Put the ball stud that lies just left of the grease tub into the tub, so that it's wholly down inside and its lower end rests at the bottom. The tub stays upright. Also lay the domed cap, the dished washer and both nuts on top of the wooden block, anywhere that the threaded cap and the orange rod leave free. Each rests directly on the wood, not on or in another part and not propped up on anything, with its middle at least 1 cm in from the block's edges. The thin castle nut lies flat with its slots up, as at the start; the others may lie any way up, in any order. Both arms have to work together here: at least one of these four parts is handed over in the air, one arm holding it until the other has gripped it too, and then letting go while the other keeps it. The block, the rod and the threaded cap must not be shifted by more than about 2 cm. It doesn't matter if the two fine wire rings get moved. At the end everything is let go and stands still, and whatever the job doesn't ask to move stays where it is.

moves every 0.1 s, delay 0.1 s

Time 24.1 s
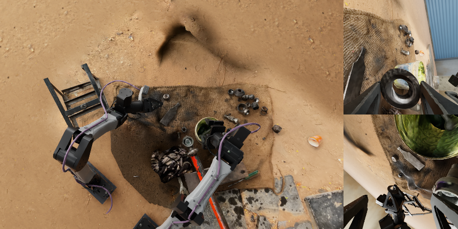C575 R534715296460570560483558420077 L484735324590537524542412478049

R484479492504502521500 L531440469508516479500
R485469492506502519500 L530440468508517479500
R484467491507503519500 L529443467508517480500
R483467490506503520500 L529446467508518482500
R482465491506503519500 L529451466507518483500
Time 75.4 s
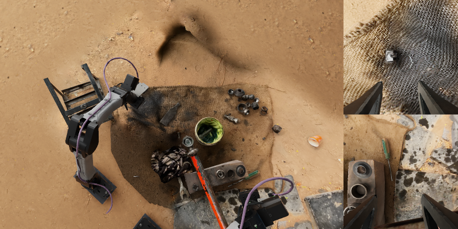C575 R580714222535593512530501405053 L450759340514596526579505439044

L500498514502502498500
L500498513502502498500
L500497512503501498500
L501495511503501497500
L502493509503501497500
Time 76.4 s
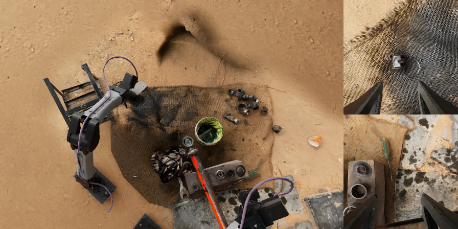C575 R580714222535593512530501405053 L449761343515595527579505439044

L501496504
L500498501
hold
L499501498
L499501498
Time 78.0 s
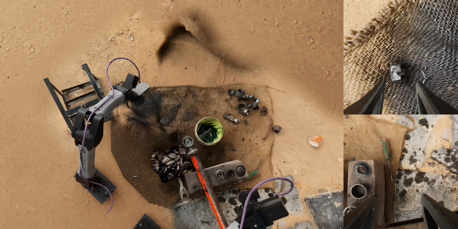C575 R580714222535593512530501405053 L450769345516596524576504435039

L504504509503501499500
L504505508
L504506508
L503504507
L503501506
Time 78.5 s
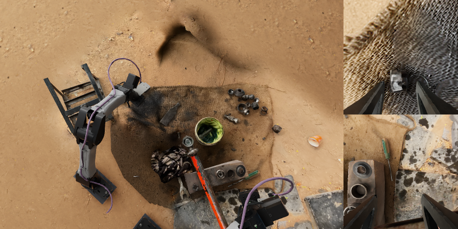C575 R580714222535593512530501405053 L450772346516596524576504435039

L503498506503500499500
L503497506503500499500
L503497506
L502498504502500499495
L502498503501500499495
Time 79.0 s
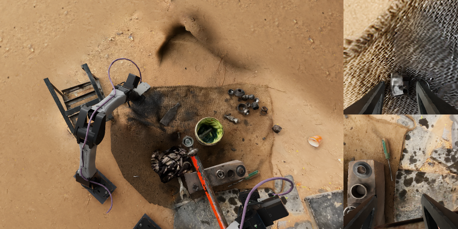C575 R580714222535593512530501405053 L451773347517595526576504435037

L501499502501500500492
L500499501500500500492
L500500500500500500492
L500500500500500500492
L500501499500500500492
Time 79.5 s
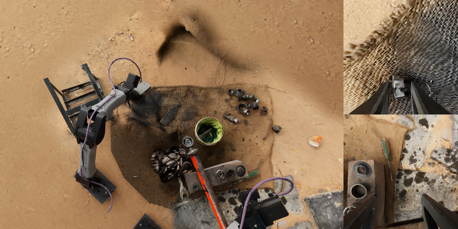C575 R580714222535593512530501405053 L451772348517595527576505435025

L500500499500500500492
L500500499500500500492
L500501499500500500495
L500501499500500500495
L500501499500500500506
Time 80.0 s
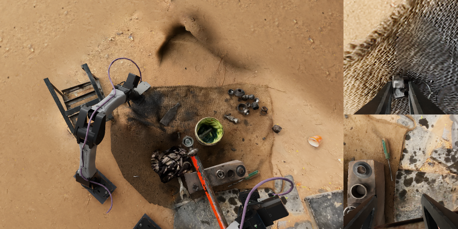C575 R580714222535593512530501405053 L451772348518595527576505435020

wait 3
L502491496
L503482492
L506468487500501500500
L508454482
L511442482500503500500
L511438482501504500500
L509441481500505500500
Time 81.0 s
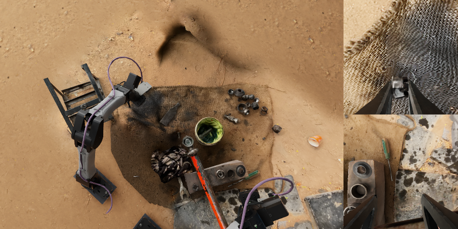C575 R580714222535593512530501405053 L454761343518595526573504432019

L509444481500505500500
L511446478500505500500
L514447475501506500500
L517450470501506500500
L518452468501506499500
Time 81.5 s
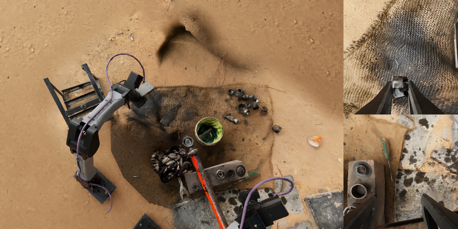C575 R580714222535593512530501405053 L458748337519595524569504428019

L518458466501506499500
L517463464501505500500
L517470461501504500500
L516477458500504501500
L515481458499503501500
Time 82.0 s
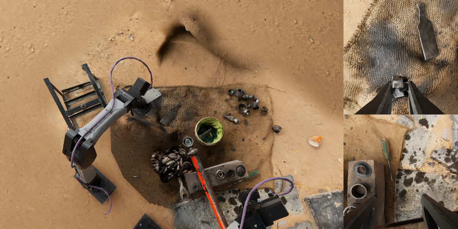C575 R580714222535593512530501405053 L468737324523595523561504421019

L515482460500502501500
L515482461501502501500
L515481461501502501500
L515480462501502500500
L514481462501502500500
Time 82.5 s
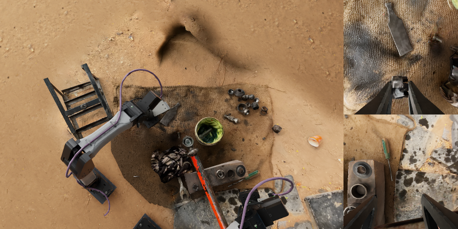C575 R580714222535593512530501405053 L478734307525595520554504416019

L513482462501502501500
L513482462501502501500
L513482462501502501500
L513482463501502501500
L513481463502502500500
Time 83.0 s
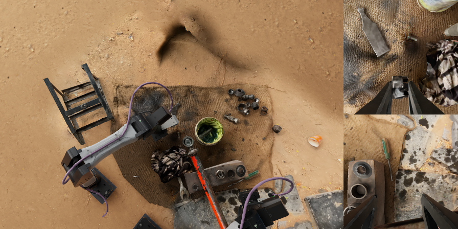C575 R580714222535593512530501405053 L487731292526595517547503412019

L514480464502501500500
L515478465502501499500
L516476466502501499500
L518475468503501498500
L518477468503502499500
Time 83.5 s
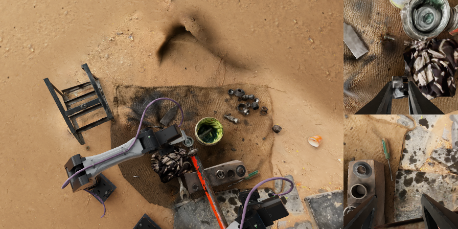C575 R580714222535593512530501405053 L495729278527595515541503409019

L518481468502502500500
L518485468502501500500
L518490469501501501500
L517493468501501502500
L518493469501502502500
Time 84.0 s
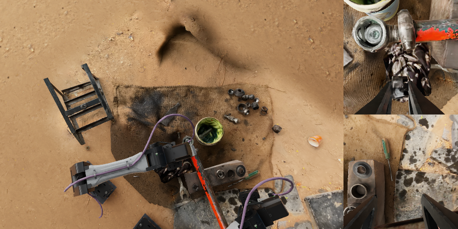C575 R580714222535593512530501405053 L505724262530594513533503406019

L519492469502502502500
L519493469502502502500
L518493469502501502500
L517497470
L515501472502498502500
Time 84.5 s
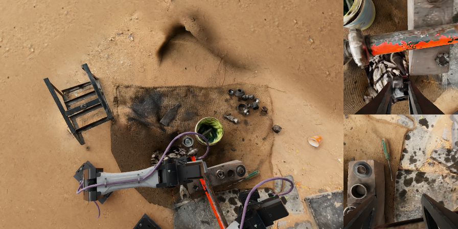C575 R580714222535593512530501405053 L515723248531594511527502404019

L508501483502497502500
L504507490502496502500
L503509495502496501500
L504510497503496501500
L503513500503497501500
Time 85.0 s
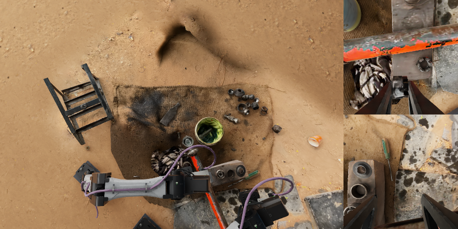C575 R580714222535593512530501405053 L519726240530595511528502404019

L501515499503498501500
L500514500502498501500
L500511502502498500500
L501506502
L501506502
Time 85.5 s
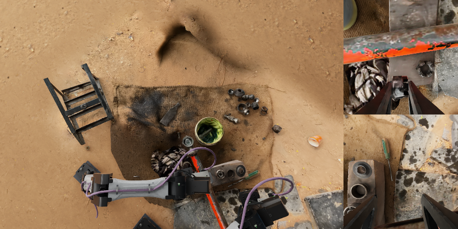C575 R580714222535593512530501405053 L519731239529595511528503404019

L500506502
L500508502
L499507502
L499503502
L500500502
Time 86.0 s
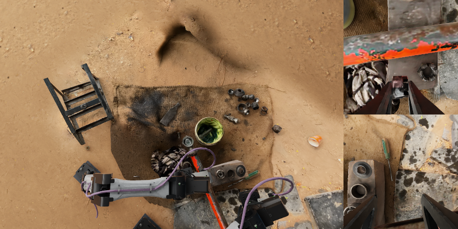C575 R580714222535593512530501405053 L520734239530595511528503404019

L498501502
L498500502
L498500502
L498499502
L498499501
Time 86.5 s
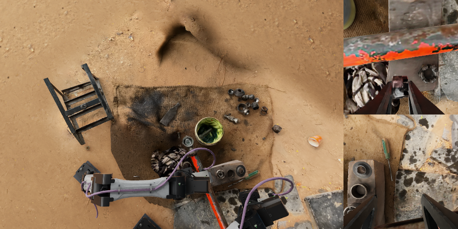C575 R580714222535593512530501405053 L520734240530595513529504404019

L498499501
hold
hold
hold
hold
L499503500
